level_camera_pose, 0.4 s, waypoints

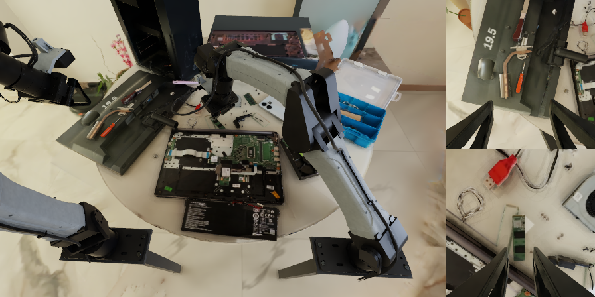R -32 508 495, -14 97 19, 80 0 59, 32. L -401 356 409, 14 89 44, 97 -4 -22, 68. Camera 556, -2 82 57, 100 3 0
R492627374486597519580500559032 L400589352514589544597496478068

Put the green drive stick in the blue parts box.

R492628373486597518581500559032 L396587355506587549599500487070
